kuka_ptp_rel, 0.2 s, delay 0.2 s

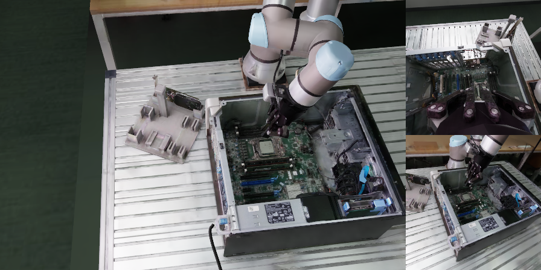R joints 71 -103 129 -121 -111 -103, 369 -87 175, -6 -36 -93, -99 12 1, 15. Camera 943 -330 1055, -55 6 -83, 11 99 0

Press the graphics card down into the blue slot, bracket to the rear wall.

PTP_REL {A1 -12.68, A2 -3.92, A3 1.45, A4 2.03, A5 3.80, A6 -9.55}
GRIP(23.9)
